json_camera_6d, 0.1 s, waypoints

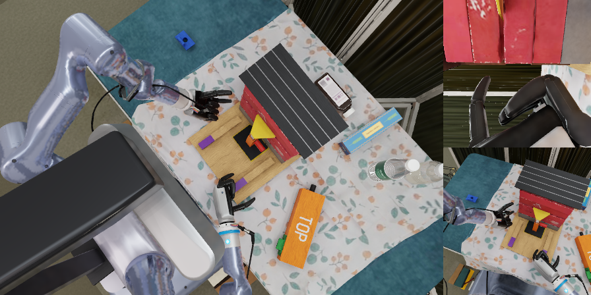R 62 121 1036, 62 -30 72, -64 -73 25, 91, tips -35 40 129, -36 146 138, -33 84 80, -50 84 71, -68 90 65. L 22 -152 1011, 85 -52 7, 1 15 99, 78, tips 47 44 130, 50 137 139, 39 83 80, 54 85 69, 70 91 59. Camera 1108, 0 -16 -99
{"right": {"position": [0.062, 0.121, 1.036], "rotation": [-0.451, 0.618, 0.644, -0.640, -0.727, 0.249], "gripper": 0.091, "thumb": [-0.035, 0.040, 0.129], "index": [-0.036, 0.146, 0.138], "middle": [-0.033, 0.084, 0.080], "ring": [-0.050, 0.084, 0.071], "little": [-0.068, 0.090, 0.065]}, "left": {"position": [0.022, -0.152, 1.011], "rotation": [0.525, 0.841, -0.132, 0.005, 0.151, 0.988], "gripper": 0.078, "thumb": [0.047, 0.044, 0.130], "index": [0.050, 0.137, 0.139], "middle": [0.039, 0.083, 0.080], "ring": [0.054, 0.085, 0.069], "little": [0.070, 0.091, 0.059]}}

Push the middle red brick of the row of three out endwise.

{"right": {"position": [0.096, 0.114, 1.020], "rotation": [-0.111, 0.703, 0.703, -0.631, -0.596, 0.496], "gripper": 0.098, "thumb": [-0.035, 0.040, 0.129], "index": [-0.036, 0.146, 0.138], "middle": [-0.033, 0.084, 0.080], "ring": [-0.050, 0.084, 0.071], "little": [-0.068, 0.090, 0.065]}, "left": {"position": [0.022, -0.152, 1.011], "rotation": [0.525, 0.841, -0.132, 0.007, 0.151, 0.989], "gripper": 0.075, "thumb": [0.047, 0.044, 0.130], "index": [0.050, 0.137, 0.139], "middle": [0.039, 0.083, 0.080], "ring": [0.054, 0.085, 0.069], "little": [0.070, 0.091, 0.059]}}
